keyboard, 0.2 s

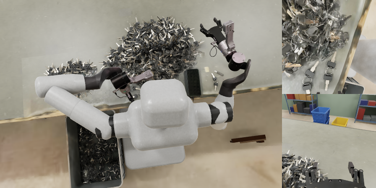R 349 1101 566, -39 24 89, 91 -2 41, 71. L -58 1302 224, 15 98 -12, 47 -18 -87, 41. Camera 1350, 0 98 18, 100 0 0

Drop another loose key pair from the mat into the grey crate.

L> d13 f10 w3 i3 j3 x1
